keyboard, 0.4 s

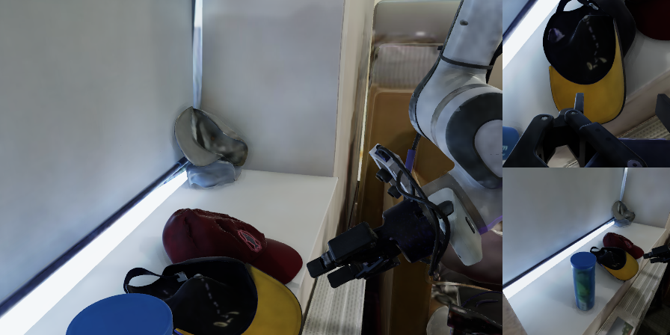R 104 329 526, -82 56 11, 51 61 61, 70. Camera 420, 0 30 95, 100 0 0

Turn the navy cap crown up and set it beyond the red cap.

> a18 f22 w4 k1 q1 x33
